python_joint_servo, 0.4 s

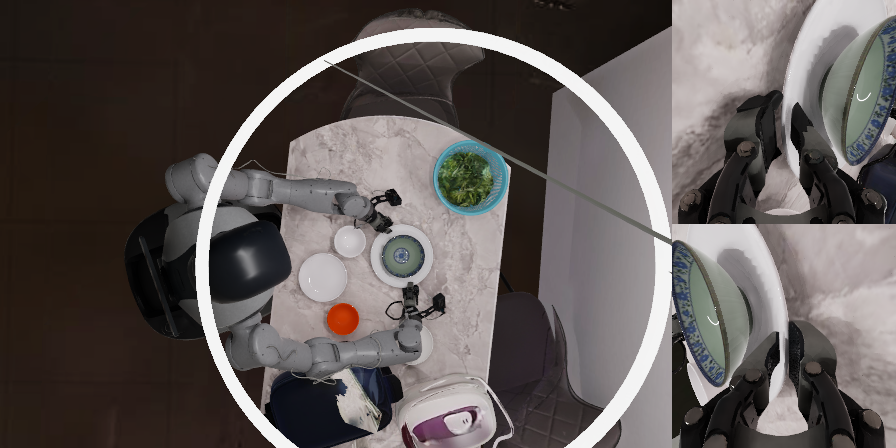R joints -50 -59 77 -46 -14 -16 69, 521 -294 28, 36 65 -67, -1 -71 -70, 7. L joints 59 -100 -66 -61 37 18 -40, 508 -80 27, 45 -59 -67, 12 -70 70, 6. Camera 281 14 1975, 3 -1 -100, 95 -32 3
right.servo_j([-0.865, -1.034, 1.344, -0.806, -0.248, -0.280, 1.201])
right.gripper.move(0.007)
left.servo_j([1.036, -1.740, -1.160, -1.060, 0.648, 0.310, -0.694])
left.gripper.move(0.006)

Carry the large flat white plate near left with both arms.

right.servo_j([-0.874, -1.029, 1.347, -0.846, -0.243, -0.251, 1.212])
right.gripper.move(0.000)
left.servo_j([1.041, -1.738, -1.158, -1.094, 0.650, 0.335, -0.712])
left.gripper.move(0.000)
